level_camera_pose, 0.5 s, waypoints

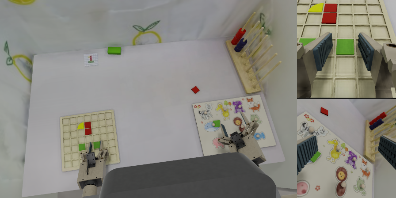R 302 793 189, -5 47 88, 71 -60 37, 76. L -204 881 106, -12 66 74, 99 0 16, 36. Camera 904, 0 95 32, 100 0 0
R575698297495547588571440537076 L449720277488566574599500516036

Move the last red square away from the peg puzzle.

R560692299485547587578452540076 L449720276489565575599499516036
